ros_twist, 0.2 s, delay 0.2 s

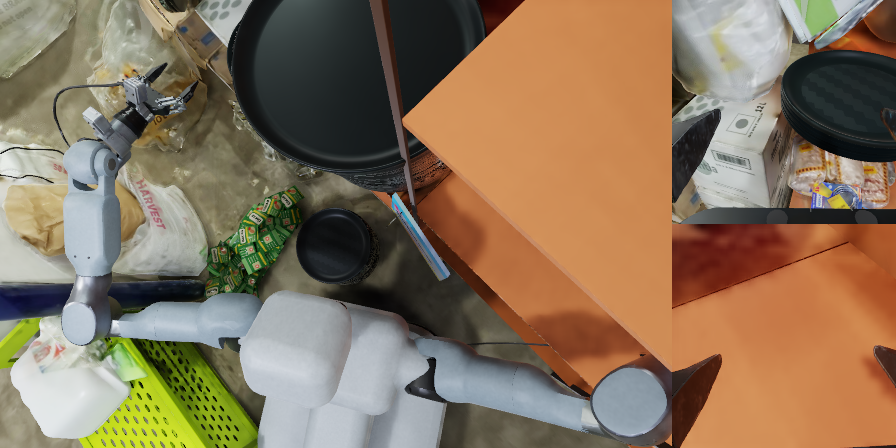R 543 -579 817, 70 37 -61, 48 -88 2, 101. L 543 465 812, 90 -35 -27, -36 -93 2, 101. Camera 149 -186 1667, 12 24 -96, 20 -96 -21

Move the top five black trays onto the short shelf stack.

right_twist: {linear: {x: 0.000, y: 0.000, z: 0.000}, angular: {x: 0.00, y: 0.00, z: 0.00}}
right_gripper: {position: 0.101}
left_twist: {linear: {x: -0.097, y: 0.006, z: -0.120}, angular: {x: 0.54, y: 0.03, z: -0.11}}
left_gripper: {position: 0.093}
